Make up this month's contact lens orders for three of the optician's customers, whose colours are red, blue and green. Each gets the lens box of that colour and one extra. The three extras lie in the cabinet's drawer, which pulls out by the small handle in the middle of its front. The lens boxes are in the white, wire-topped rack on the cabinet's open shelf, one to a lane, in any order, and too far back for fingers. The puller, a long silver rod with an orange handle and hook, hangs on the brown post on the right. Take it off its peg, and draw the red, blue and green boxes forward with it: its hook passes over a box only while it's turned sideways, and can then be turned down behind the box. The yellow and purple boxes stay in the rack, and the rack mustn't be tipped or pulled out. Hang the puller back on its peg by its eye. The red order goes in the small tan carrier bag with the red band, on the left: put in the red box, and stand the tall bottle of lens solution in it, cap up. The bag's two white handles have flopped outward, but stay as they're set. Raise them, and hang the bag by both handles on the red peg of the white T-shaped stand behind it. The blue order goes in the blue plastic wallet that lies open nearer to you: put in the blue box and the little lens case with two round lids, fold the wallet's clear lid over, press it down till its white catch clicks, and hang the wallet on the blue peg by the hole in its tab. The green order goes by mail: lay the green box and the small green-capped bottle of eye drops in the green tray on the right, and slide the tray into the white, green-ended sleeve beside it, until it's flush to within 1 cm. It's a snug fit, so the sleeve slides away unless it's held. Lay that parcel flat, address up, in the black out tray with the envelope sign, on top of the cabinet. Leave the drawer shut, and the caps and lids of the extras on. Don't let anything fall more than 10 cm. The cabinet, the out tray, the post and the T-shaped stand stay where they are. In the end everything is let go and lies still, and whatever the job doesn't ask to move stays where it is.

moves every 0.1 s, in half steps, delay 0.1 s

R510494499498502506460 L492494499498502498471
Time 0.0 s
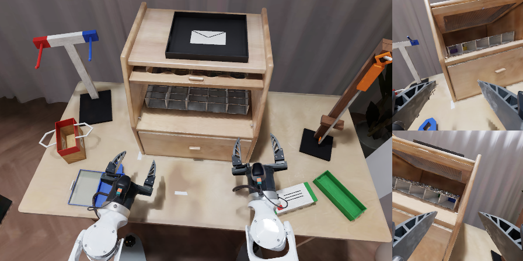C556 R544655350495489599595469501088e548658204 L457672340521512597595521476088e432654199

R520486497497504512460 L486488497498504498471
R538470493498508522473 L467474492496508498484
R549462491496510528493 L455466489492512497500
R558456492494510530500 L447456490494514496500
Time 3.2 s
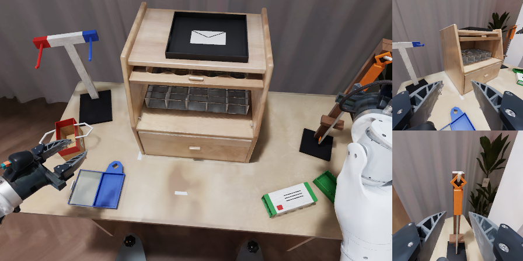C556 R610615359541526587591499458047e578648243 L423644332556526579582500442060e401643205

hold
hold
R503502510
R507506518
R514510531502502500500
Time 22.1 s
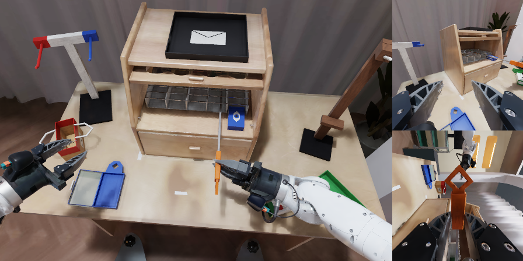C556 R513654329406498535503400500024e605614245 L423644332556526579582500442060e401643205

R511500573
R511500573
R513498573
R513498569500502496490
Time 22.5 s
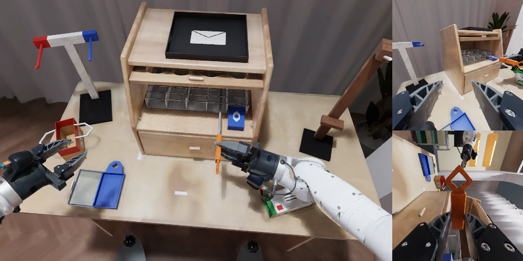C556 R514654342406498535503400500024e600618253 L423644332556526579582500442060e401643205

R513500565501502492490e474514534
R509500539501502480490
R507500516498502468490
R506496502498500464490
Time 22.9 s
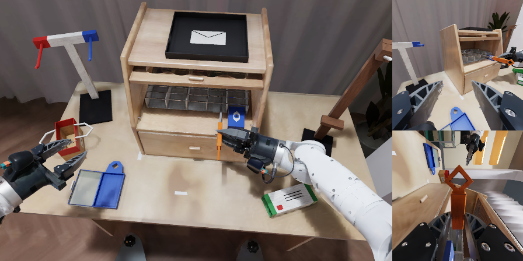C556 R515655352407509535491400501024e597618258 L423644332556526579582500442060e401643205

R502496500499498464490
R500496498499498464490
R502496500498500464490
R502496500498500464490
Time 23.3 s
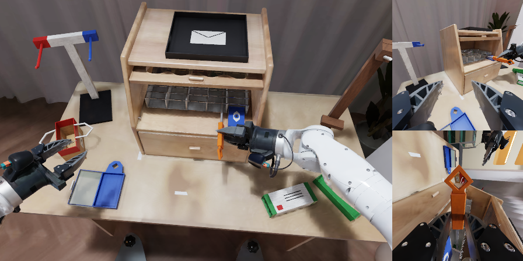C556 R516656352413535535464407504024e601611257 L423644332556526579582500442060e401643205

R502496500499498464490
R499496492500498470490
R499496484500500478490
R498498466499500488490
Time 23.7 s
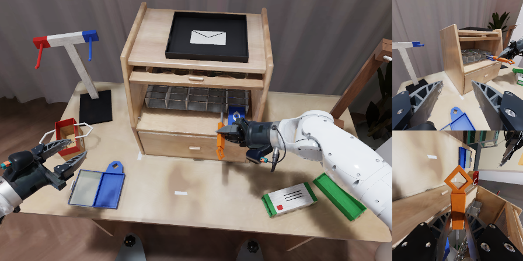C556 R517657351424555534443418505024e603606257 L423644332556526579582500442060e401643205

R495498454
R496500440
R493502430
R493502428
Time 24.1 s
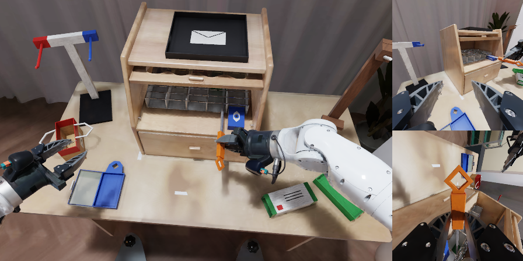C556 R516656342426558534440420505024e606603250 L423644332556526579582500442060e401643205

R491502428
R493504428
R491504428
R493502430
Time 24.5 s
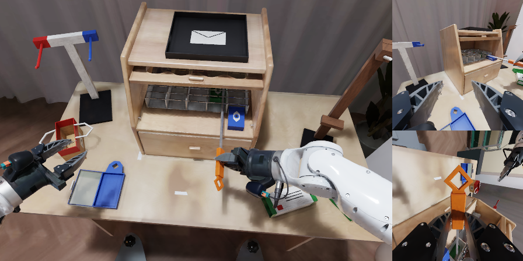C556 R515656327426558534440420505024e610599240 L423644332556526579582500442060e401643205

R493502432
R494502442
R494502448
R495502456
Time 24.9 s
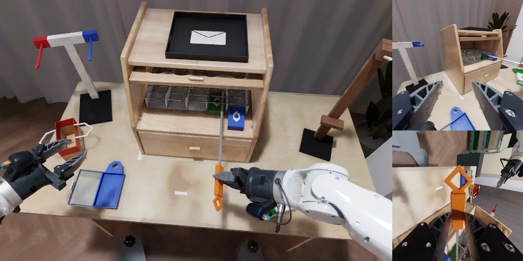C556 R514656315426558534440420505024e611595232 L423644332556526579582500442060e401643205

R495502458
R499502480500500504490
R500502500500500506490
R502502506501500518490
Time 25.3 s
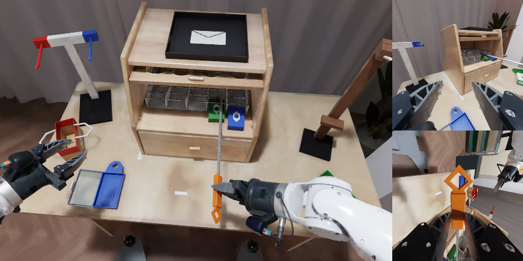C556 R512656309424556534442419504024e612593228 L423644332556526579582500442060e401643205

R500498502502500532490
R504502502501502536490
R504502502501502536490
R502504502500502534490
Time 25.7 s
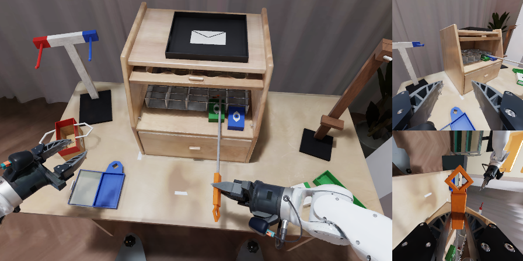C556 R512654310413536534463407502024e611595229 L423644332556526579582500442060e401643205

R502504502502502534490
R502504502502500536490
R504502502501500536490
R500504476500502524490
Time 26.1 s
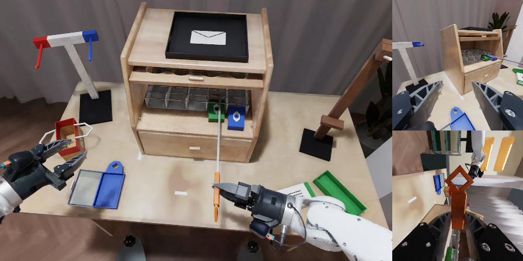C556 R511653310407510535490401500024e611600232 L423644332556526579582500442060e401643205

R498508448501502512490
R493504432499500508490
R493504430499500508490
R469504458
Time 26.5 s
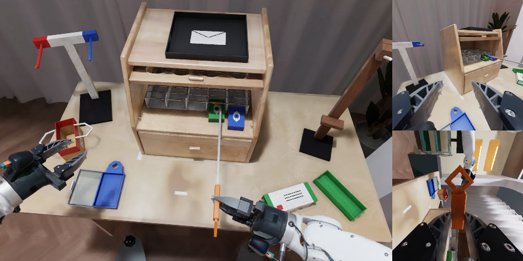C556 R510653300407499536500400499024e611601232 L423644332556526579582500442060e401643205

R451508487
R462498497
R472500500
R470504502e494524504
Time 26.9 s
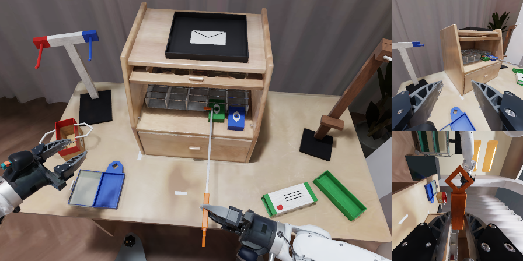C556 R503653296407498536501400499024e610604233 L423644332556526579582500442060e401643205

R470502500e494526502
R478500502
R482500501
R486500501
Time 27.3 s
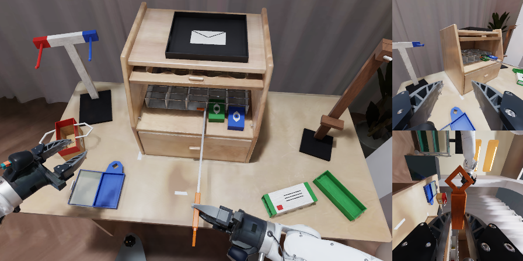C556 R498654297407499536501400499024e609607234 L423644332556526579582500442060e401643205

R488500503
R488500503
R486500503
R486500501
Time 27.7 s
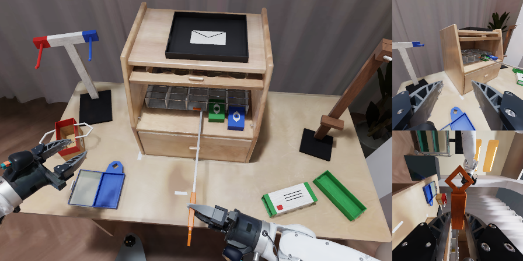C556 R495654297407499536501400499024e609609235 L423644332556526579582500442060e401643205

R492500501
hold
hold
hold
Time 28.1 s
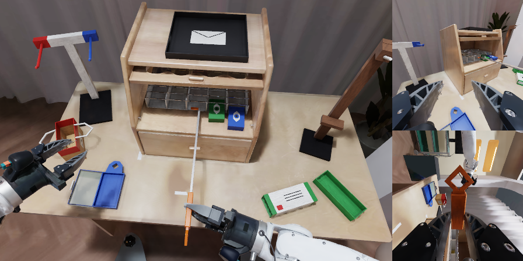C556 R494654297407498536502400499024e608610235 L423644332556526579582500442060e401643205

R503504510
R503506518500502498490
R507504540
R508500556
R509496568
